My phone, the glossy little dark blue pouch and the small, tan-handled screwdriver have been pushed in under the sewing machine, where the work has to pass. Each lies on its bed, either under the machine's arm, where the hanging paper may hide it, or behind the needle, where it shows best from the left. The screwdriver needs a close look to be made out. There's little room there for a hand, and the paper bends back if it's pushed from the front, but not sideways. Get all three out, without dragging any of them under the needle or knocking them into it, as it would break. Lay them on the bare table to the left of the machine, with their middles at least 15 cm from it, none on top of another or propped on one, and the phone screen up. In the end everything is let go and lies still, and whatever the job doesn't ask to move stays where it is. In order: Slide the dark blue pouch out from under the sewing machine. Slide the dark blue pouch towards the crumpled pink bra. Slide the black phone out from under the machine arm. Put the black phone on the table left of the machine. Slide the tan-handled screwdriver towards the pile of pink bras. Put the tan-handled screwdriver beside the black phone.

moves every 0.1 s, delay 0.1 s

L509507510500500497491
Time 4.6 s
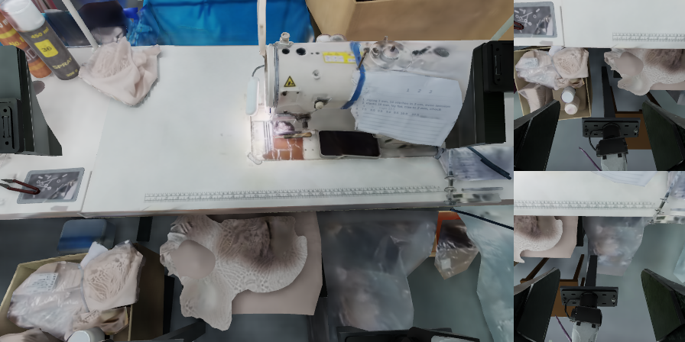C563 R575571293497590544600501504087 L429570288499590545600499505087

L517514520500500493491
L524521530500500490495
L520516525500499491500
L522515527501499490491
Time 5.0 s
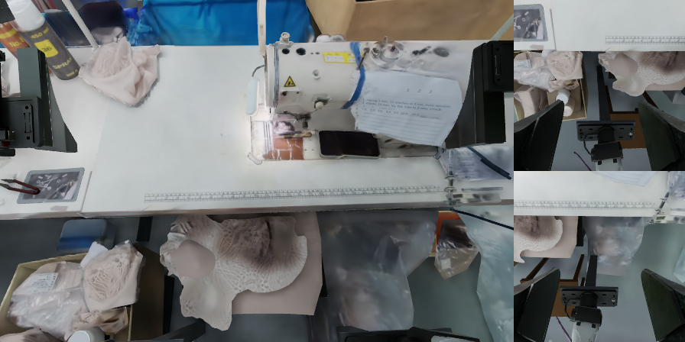C563 R575571293497590544600501504087 L433574292503591542600495504079

L525514529503499489491
L530518534502499487494
L532521536501499485491
L532521538502499485491
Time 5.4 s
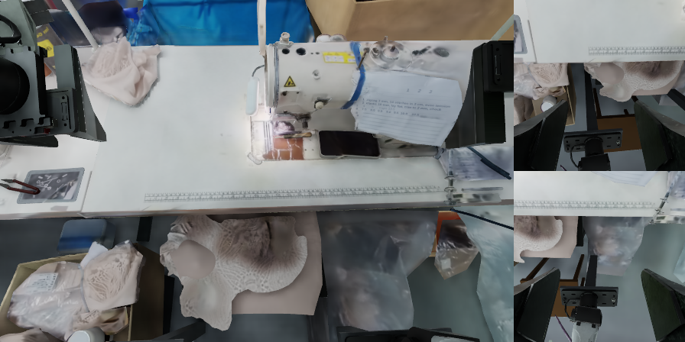C563 R575571293497590544600501504087 L439580300510590542599487505068

L532520537502499485494
L525511527502499488500
L525511528502499488491
L527514529502499487491
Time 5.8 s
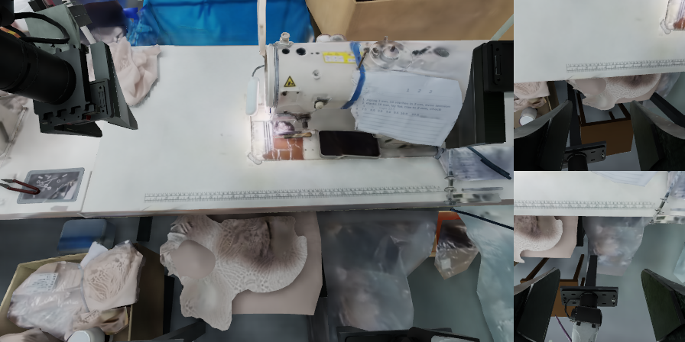C563 R575571293497590544600501504087 L447587309519589542597477506059

L532518533502500485494
L526515525501500488500
L526514526501500488491
L528513528501500487491
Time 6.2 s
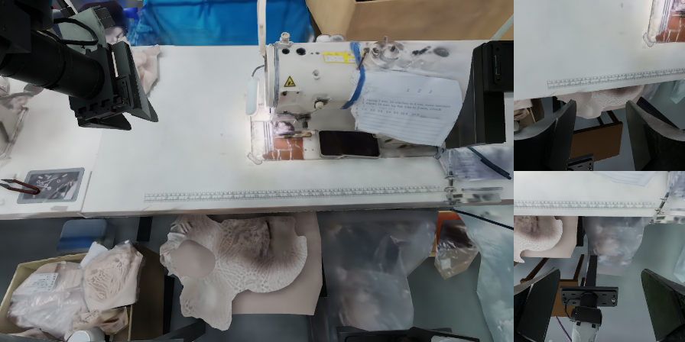C563 R575571293497590544600501504087 L453592317527587542594468507050

L533517533501500485494
L527513525501500488500
L527512526501500488491
L528510528502500487491
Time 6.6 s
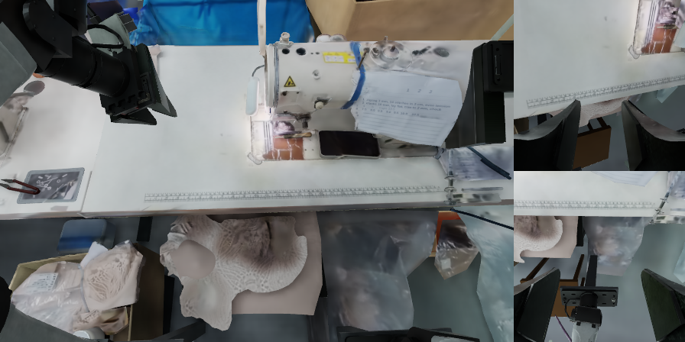C563 R575571293497590544600501504087 L459598324534584541591459508041

L532516534501501485494
L526511527501501488500
L527507529502501488491
L529502532505500487491
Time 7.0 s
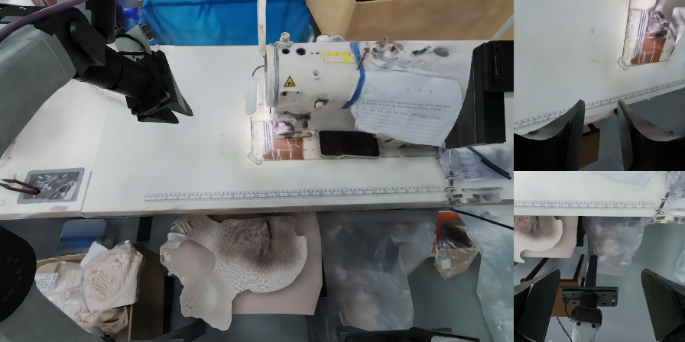C563 R575571293497590544600501504087 L466606331542582539587451510032

L533504538505500485494
L536510539503501484490
L536512540503501484491
L536510539503501483495
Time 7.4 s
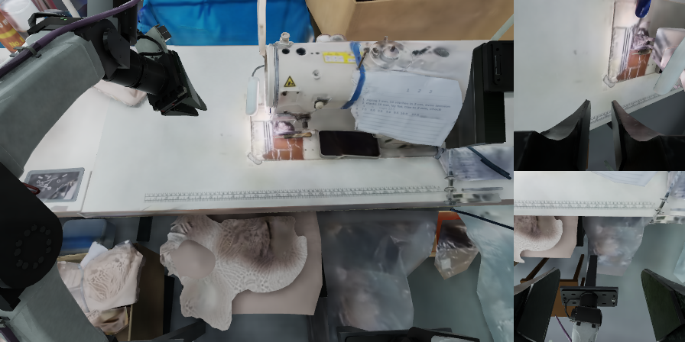C563 R575571293497590544600501504087 L473612340549577540581443510019

L527501528504501487500
L527500529504501487493
L529501531504501486492
L533506537504501485495
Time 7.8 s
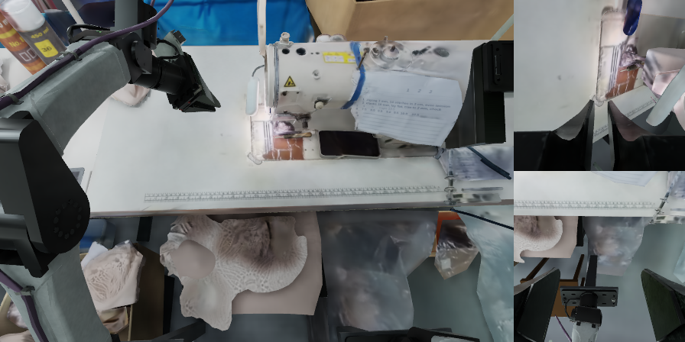C563 R575571293497590544600501504087 L480617348556572540575435511011

L528506526502501488500
L528508525501502487500
L529506528502502486500
L530507533503502485500
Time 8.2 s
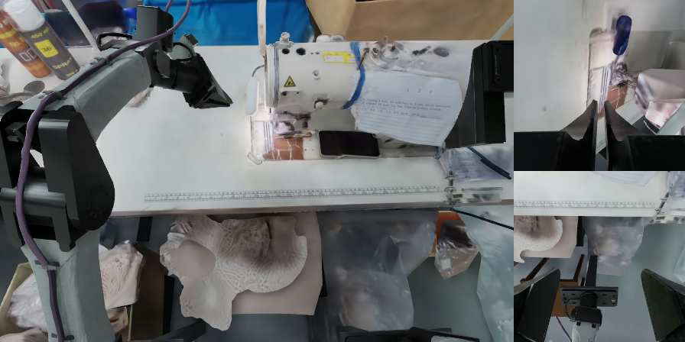C563 R575571293497590544600501504087 L486623355562567541569428512007

L526507524502502488500
L524507518501502489494
L521503516502502490494
L520500517503502490500
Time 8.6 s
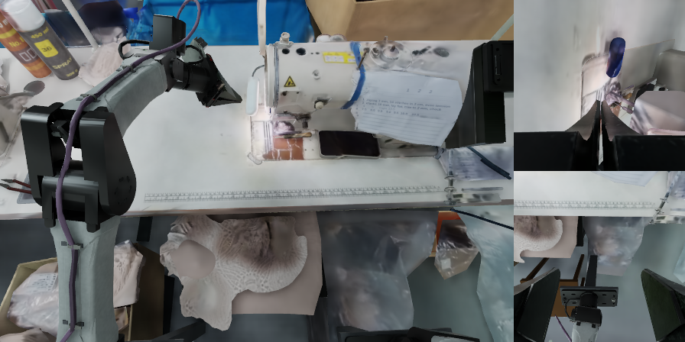C563 R575571293497590544600501504087 L492629362568561541563423512001

L518502515503502491500
L516502512502502491500
L515501510502502492500
L515499509502502493500
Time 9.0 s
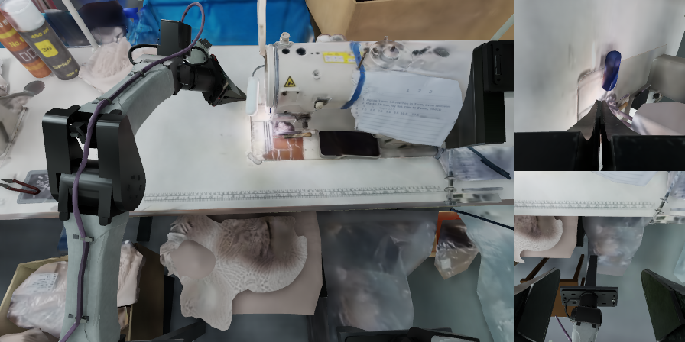C563 R575571293497590544600501504087 L495632366570557542558420512000

L514498509502503494500
L514499509502503494500
L514500507502503494500
L512501503501503494500
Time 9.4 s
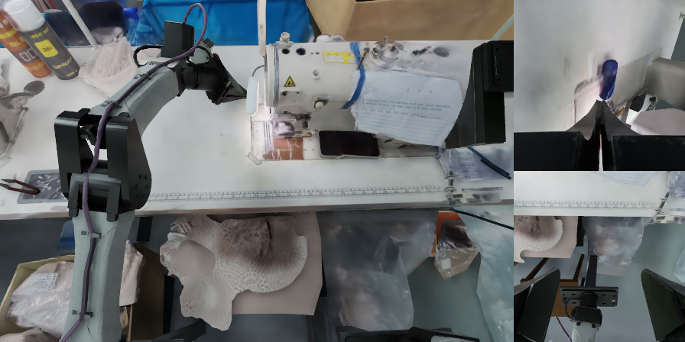C563 R575571293497590544600501504087 L497632369572555543556418511000

L510499502501503495500
L509497502501503496500
L509496502502503496500
L508497501501503496500
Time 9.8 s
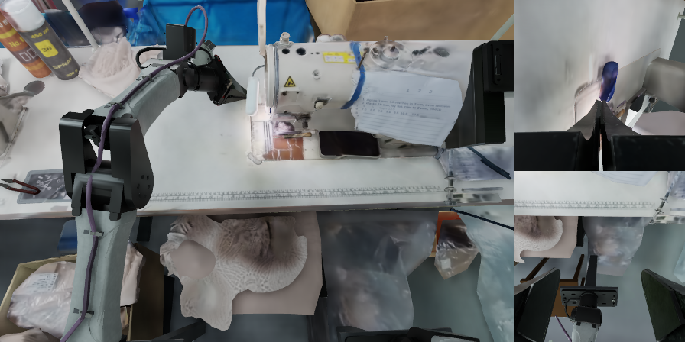C563 R575571293497590544600501504087 L497633369573554542555417512000

L508498500501503497500
L507498501501502497500
L505498500
L503498501
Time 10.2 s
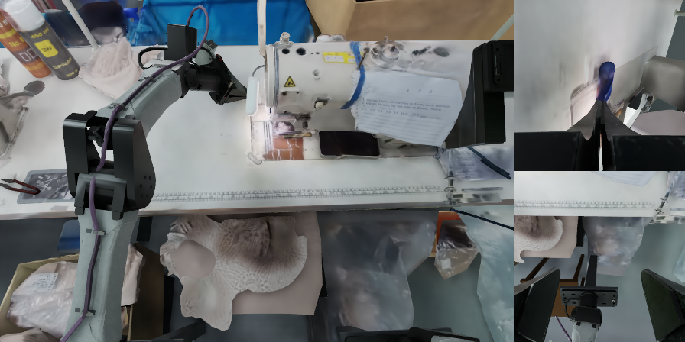C563 R575571293497590544600501504087 L499633369575552541553416511000

hold
hold
hold
hold
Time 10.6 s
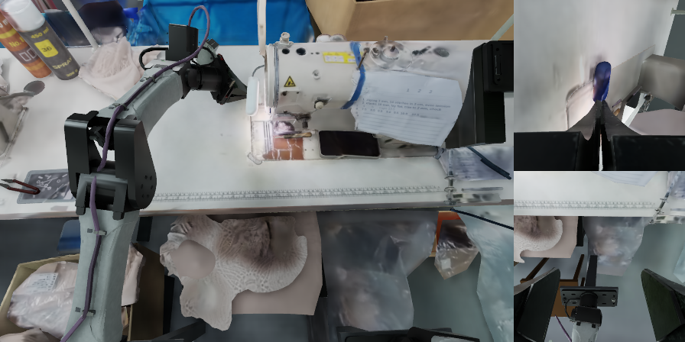C563 R575571293497590544600501504087 L500632369576551541552415510000

L512502500
L525503500
L536504500
L542505501
L538504503500497502500
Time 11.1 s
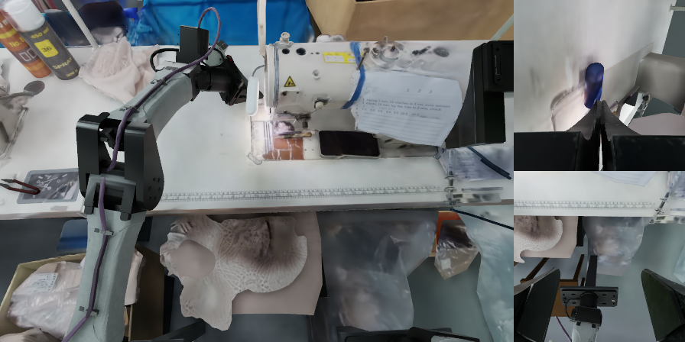C563 R575571293497590544600501504087 L508633368577550539551414509000

L528504506500496502500
L519504507500495502500
L507504508500495502500
L501507507499495503500
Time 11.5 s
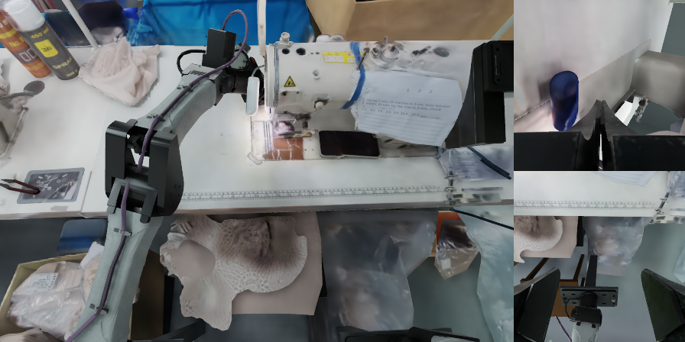C563 R575571293497590544600501504087 L520633367578549538551414507000

L499508507500495503500
L499511505500496503500
L498514504499496503500
L498516503499497502500
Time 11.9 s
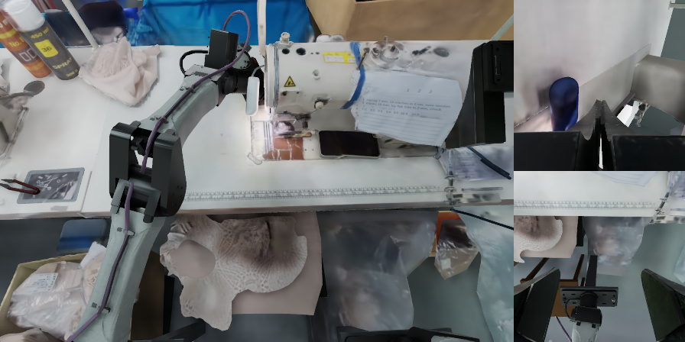C563 R575571293497590544600501504087 L520634368577549540551414508000

L498519502499497503500
L498518502499497503500
L497518502499497503500
L497517501499497502500
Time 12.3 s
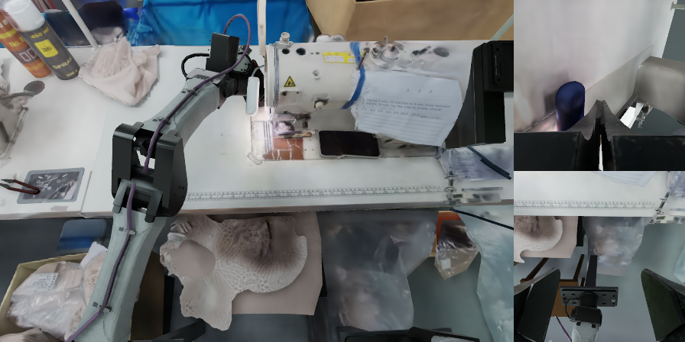C563 R575571293497590544600501504087 L521636369577549540551414508000

L497517501499497503500
L497516500498497503500
L497513501499497503500
L497512500499497503500
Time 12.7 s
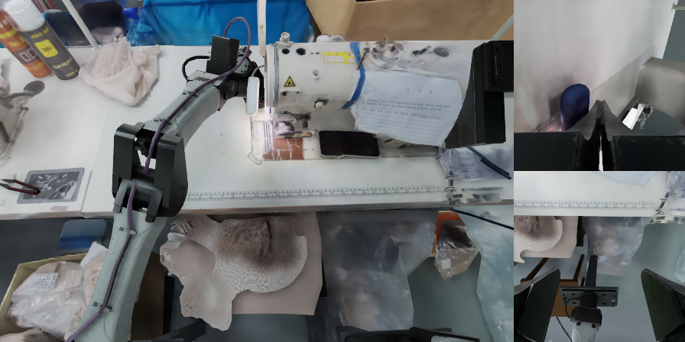C563 R575571293497590544600501504087 L521637369577549540551414508000

L497512500498497503500
L498510499498498502500
L498506500499498502500
L498506499
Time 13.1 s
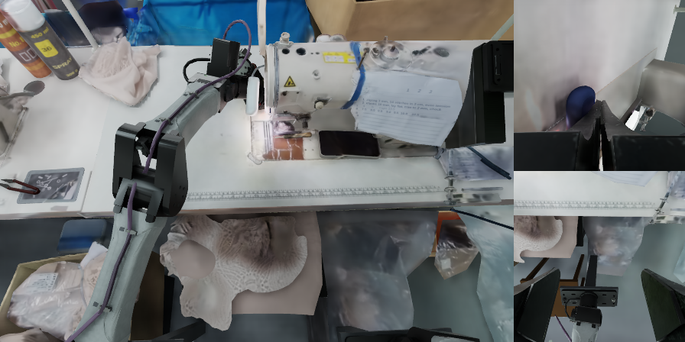C563 R575571293497590544600501504087 L521639369576549541551414509000

L498505499
L498504498
L497504498498500502500
L497504498498500502500
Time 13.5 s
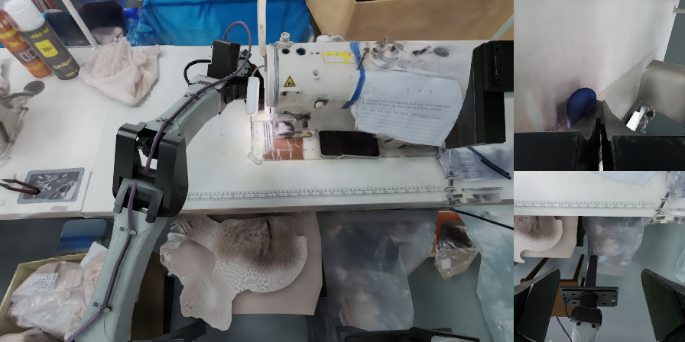C563 R575571293497590544600501504087 L521640369576549542550414508000

L497503498498500502500
L497503498498500502500
L497503498
L498502499
L498502499
L498502499
L498502499
L498501499
hold
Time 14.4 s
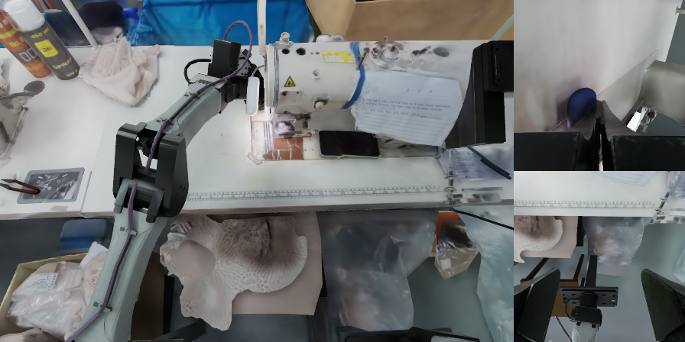C563 R575571293497590544600501504087 L521640369576550542552415509000

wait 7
L494503499
L488504499
L477504498
L465504498
L456504500
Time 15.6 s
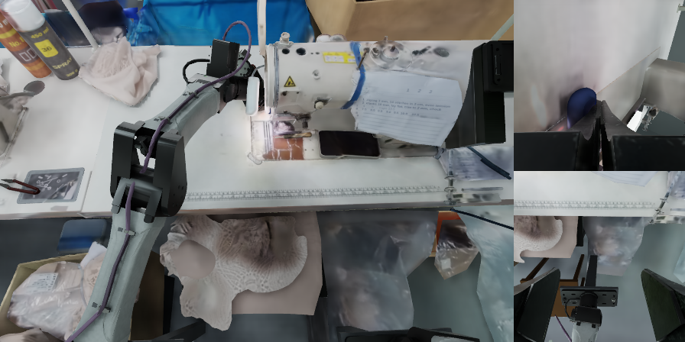C563 R575571293497590544600501504087 L519640368576551541552415509000

L451501503
L450500504
L451500504
L452500503
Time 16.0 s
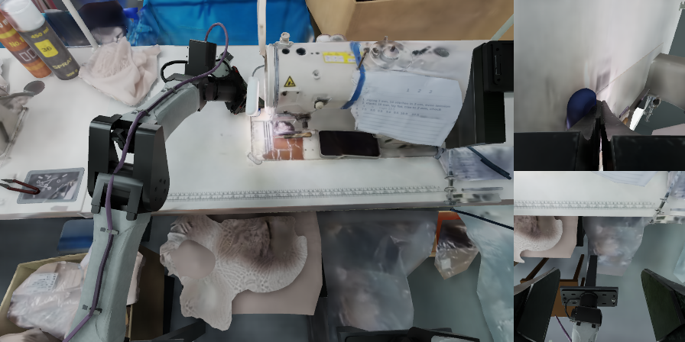C563 R575571293497590544600501504087 L506640367577551539552415510000

L453500502
L452499501
L454499501
L464499502
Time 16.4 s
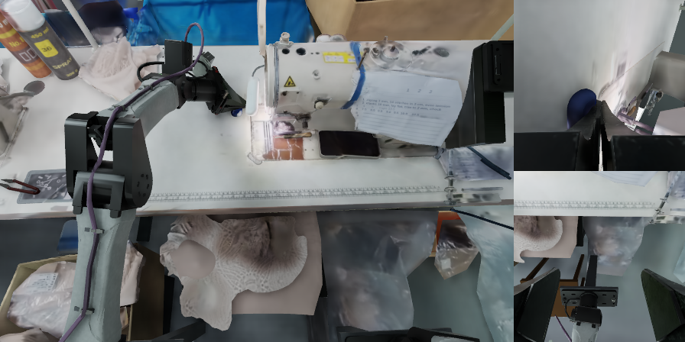C563 R575571293497590544600501504087 L494640367577550539551415510000

L470498502
L474498502
L479498503
L482485504502498501500
